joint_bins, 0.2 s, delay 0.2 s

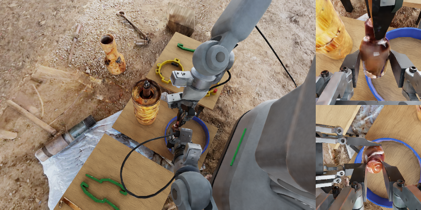R joints -3 50 -72 114 113 -33 37, 275 30 243, 0 42 -91, 59 -73 -34, 21. L joints 82 -42 4 -115 0 19 18, 275 50 203, 39 -60 -69, -91 -39 -18, 37. Camera 255 238 917, 18 -32 -93, -87 -49 0

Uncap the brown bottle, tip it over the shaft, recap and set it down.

128 128 128 128 128 128 128 105 128 128 128 128 128 128 128 34
